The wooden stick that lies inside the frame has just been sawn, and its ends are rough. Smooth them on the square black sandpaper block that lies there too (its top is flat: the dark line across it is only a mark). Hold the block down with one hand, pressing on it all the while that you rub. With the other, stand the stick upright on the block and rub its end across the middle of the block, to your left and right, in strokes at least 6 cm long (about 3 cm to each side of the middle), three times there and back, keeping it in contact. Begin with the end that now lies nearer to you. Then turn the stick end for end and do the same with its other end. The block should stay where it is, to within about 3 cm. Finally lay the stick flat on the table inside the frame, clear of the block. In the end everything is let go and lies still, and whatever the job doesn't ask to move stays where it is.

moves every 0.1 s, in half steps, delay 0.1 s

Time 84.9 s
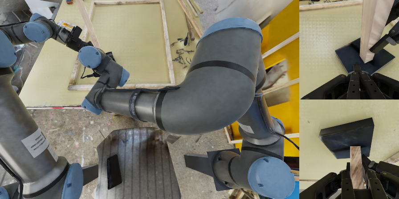C568 R436649379483575564404501473025 L430659383577563488489495401000

R519498505 L501506496
R521498506 L501506496
R521498506 L501506496
R521498506 L501506496
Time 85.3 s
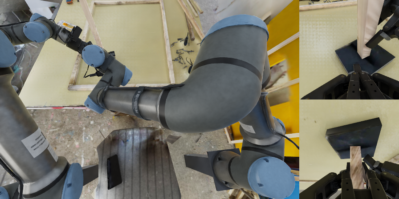C568 R439649379483575564404501473025 L430659383577563488489495401000

R519498505 L499506496
R514498504 L499506496
R512498503 L501506496
R514498504 L502506494
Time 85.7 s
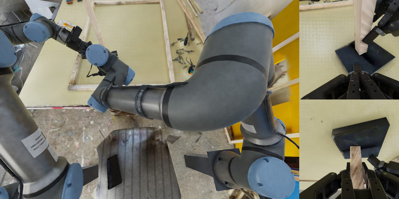C568 R442649380483575564404501473025 L430659383577563488489495401000

R515500504 L501506496
R514500504 L499506496
R512498503 L499506496
R512498503 L501506496
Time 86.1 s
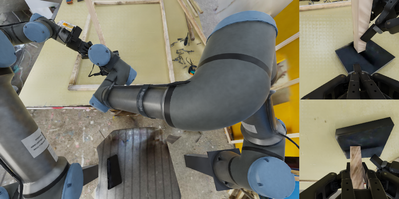C568 R444649381483575564404501473025 L430659383577563489489495401000

R512500503 L501506496
R508498502 L499506496
R508498502 L499506496
R508498502 L499506496
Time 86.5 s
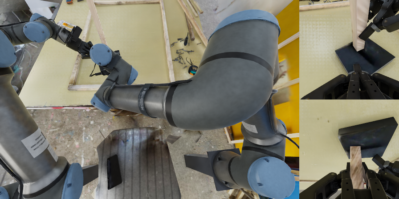C568 R445649381483575564404501473025 L430659383577563489489495401000

R510500503 L501506496
R510500503 L501506496
R510498503 L499506496
R508498502 L499506496
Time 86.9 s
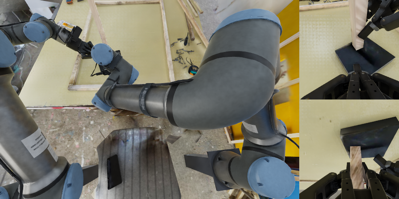C568 R446649381483575564404501473025 L430659383577563489489495401000

R506498502 L499506496
R506500502 L501506496
R508500502498500499490 L501506496
R510500501 L499506496
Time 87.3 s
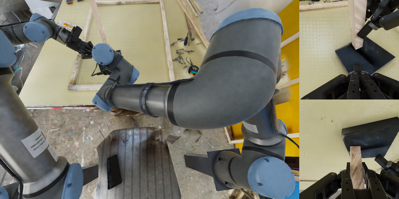C568 R447649382483575564404501473025 L430659383577563489489495401000

R510502501 L499506496
R508502500 L499506496
R506502502 L501506496
R506502502 L501506496
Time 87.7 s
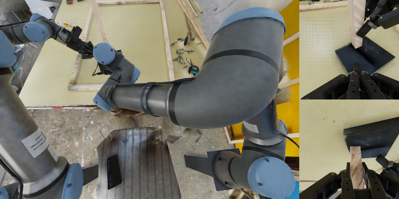C568 R448649382483576563404501473025 L430659383577563489489495401000

R506502502 L499506496
R504502501 L499506496
R504502499 L499506496
R504502499 L501506496
R504502499 L501506496
R504502499 L499506496
R504502501 L499506496
L499506496
L501506496
L501506496
L499506496
L499506496
R504496499 L499506496
R507492498 L501506496
R514486495490502499490 L501506496
R517480492483504502490 L499506496
R520478489471508501490 L499506496
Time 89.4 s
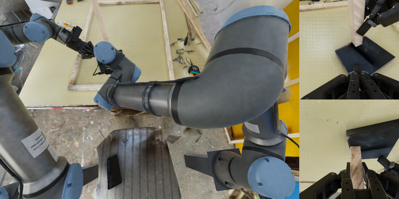C568 R450649381484578560404501473025 L430659383577563489489495401000

R520482487465512501490 L499506496
R522486487459514499490 L501500496
R522492487458514501490 L501496496
R522492487458512501490 L501492496
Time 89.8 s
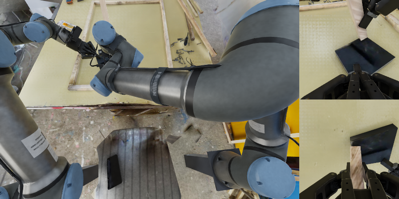C568 R454648379488590542402496481025 L430659383577563488489495401000

R523494485458512501490 L501486498
R523498485459512499490 L500482500
R523504485459512499490 L499480502
R523506485459512499490 L499482504
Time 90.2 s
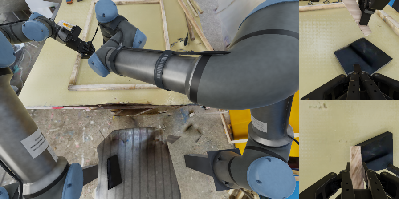C568 R458647376490598517401492490025 L430657382577563488489494401000

R523506485459512499490 L499482504
R521506485457512499490 L499482504
R520508487457512499490 L499480502
R520508487459512499490 L499480502
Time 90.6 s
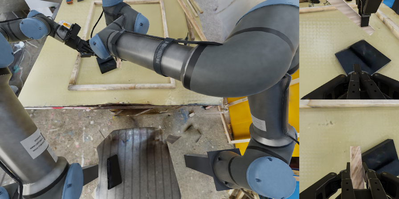C568 R462649373491599491400491499025 L430655383577563488489494401000

R520510487459512498490 L499482502
R520510487459512499490 L499488502
R518510486457514499490 L499492502
R518512486459514499490 L499494502
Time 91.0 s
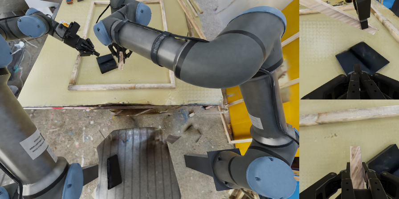C568 R466651370491593465401494509025 L430653383577563488489494401000

R518512488459512499490 L499494502
R518514488459512499490 L499494502
R515512490461510500490
R510508492473508499490
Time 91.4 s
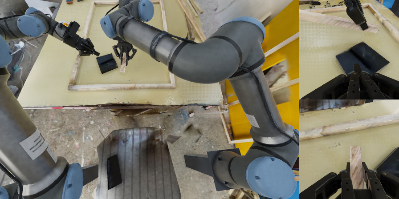C568 R469653367488581443402498518025 L430652383577563488489494401000

R507508496480506499490
R508510494482506499490
R508512494479506501490
R507510496487504501490
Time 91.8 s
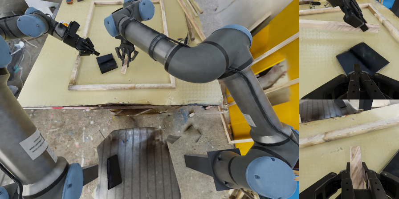C568 R470655366486572432403502522025 L430652383577563488489494401000

R505510497
R505512497
R504508499
R504502501
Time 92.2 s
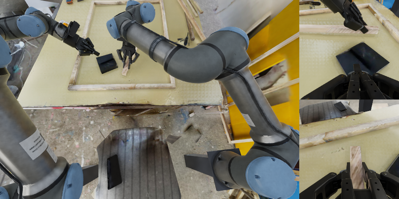C568 R471659365485569429403503523025 L430652383577563488489494401000

R504500501
R502502501
R500500500
R499500502
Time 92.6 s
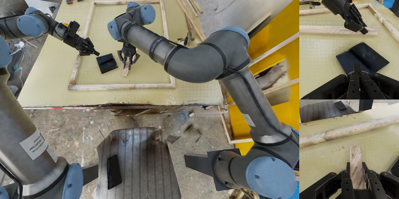C568 R472660365485569429403503524025 L430652383577563488489494401000

R502500501
R499498502
R502502501
hold
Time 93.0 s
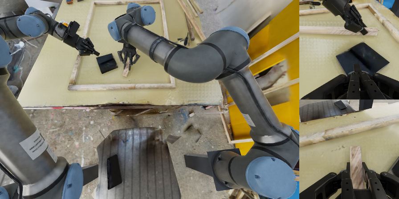C568 R472661365485569429403503524025 L430652383577563488489494401000

R502502501
hold
R499500502
R499500502
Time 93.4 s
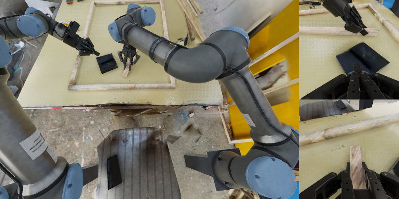C568 R472662365485569429403503524025 L430652383577563488489494401000

R499502502
R500504500
R502504501
R502504501
hold
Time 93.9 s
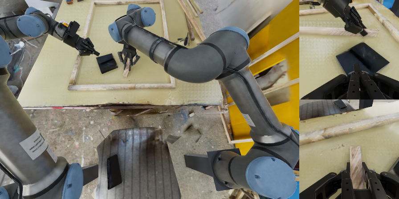C568 R472662365485569429403502524025 L430652383577563488489494401000

hold
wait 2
R500500500500500500540 L500500500500500500540
R500498500500500500540 L500500500500500500540
R500494500500500500540 L500496500500500500540
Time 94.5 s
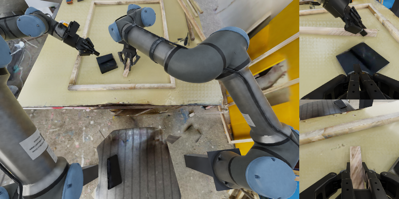C568 R472663365485569429403503524030 L430652383577563488489494401007

R500490500500500500540 L498494499500500500540
R499480502504500499540 L496486501500500500540
R499472504507500498529 L494484500500500500540
R497466503511500499518 L493480502500500500539
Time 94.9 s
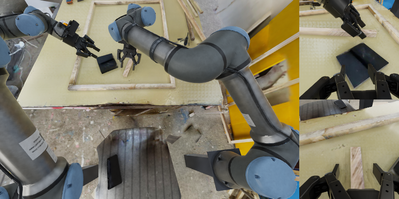C568 R472661365485570430403503524075 L429650383577563488489494401055

R496468501513500497506 L494482500500500500526
R498466499515500498500 L495480503500500500514
R498466501515500498500 L496480501
R498466501513500497500 L494480500
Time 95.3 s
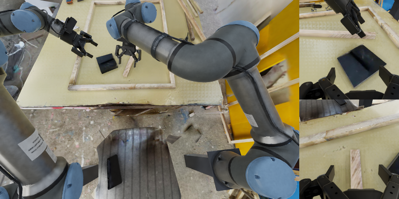C568 R472656365486575436403503524087 L428647384577563488489495401087

R498468501513500497500 L494482500
R498468499513500497500 L494482500
R498466501515500498500 L494480500
R498466501515500498500 L494480500
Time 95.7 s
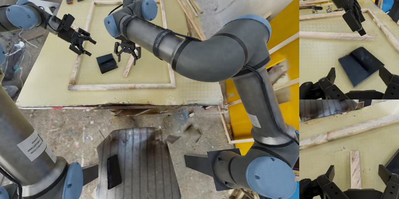C568 R472652366488581442403502524087 L427643384577563488489495401087

R498466501513500497500 L493480502
R498468501513500497500 L493482502
R498466501513500497500 L494480500
R498472499511498499500 L496484501
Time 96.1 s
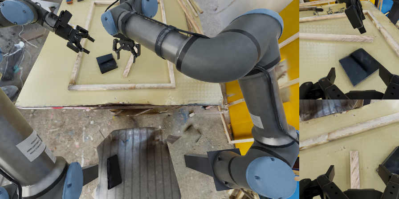C568 R472647366489586449403502525087 L426640384577563488489495401087

R498476499509498498500 L496488501
R498486499 L498496499
R498490499
R499494498
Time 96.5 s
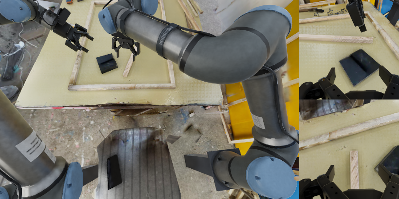C568 R472644367491588453403502524087 L426638384577563488489495401087

R499494498
R498496499
R498496499
R498496499
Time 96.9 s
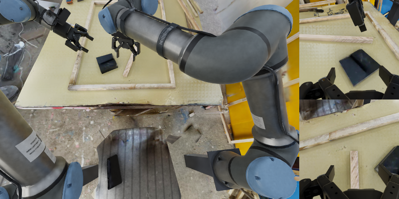C568 R472643367491588454403502524087 L426638384577563488489495401087

hold
hold
hold
hold
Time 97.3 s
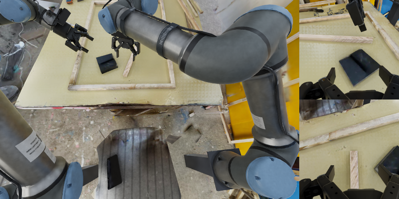C568 R472643367491588454403502524087 L426638384577563488489495401087

hold
hold
hold
hold
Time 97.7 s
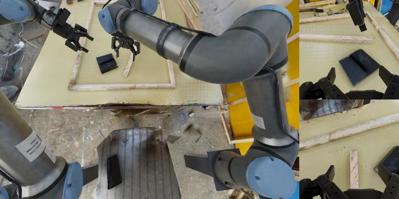C568 R472643367491588454403502524087 L426638384577563488489494401087

hold
hold
hold
hold
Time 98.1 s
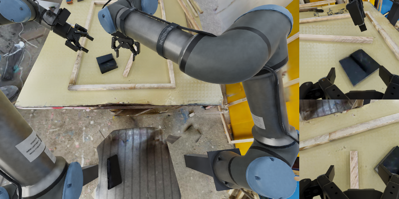C568 R472643366491588454403502524087 L426638384577563488489494401087

done
